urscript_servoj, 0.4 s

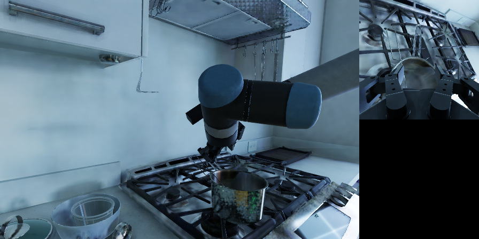R joints -149 -64 91 -121 -143 40, 582 281 234, 45 -66 -60, -35 -75 56, 52. Camera 228 743 371, 76 -64 -8, -64 -77 4
servoj([-2.5931, -1.1253, 1.5893, -2.1049, -2.4975, 0.7053])
rq_move(100)

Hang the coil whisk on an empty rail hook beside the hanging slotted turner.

servoj([-2.5773, -1.0468, 1.5433, -2.1442, -2.5531, 0.6654])
rq_move(99)
